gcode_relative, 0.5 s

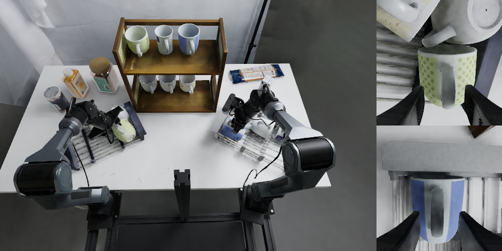R 290 -237 126, 19 16 -97, 85 -52 8, 40. L 279 270 120, 27 -16 -95, 64 -71 30, 40. Camera -162 -22 900, 49 -2 -87, -2 -100 0

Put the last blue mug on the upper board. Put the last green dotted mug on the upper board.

T1 G91 G1 X1.4 Y-0.1 Z-9.4 A-0.2 B0.1 C-0.1 S0.0
T2 G91 G1 X2.5 Y-1.5 Z-8.6 A0.1 B-0.1 C0.4 S0.0
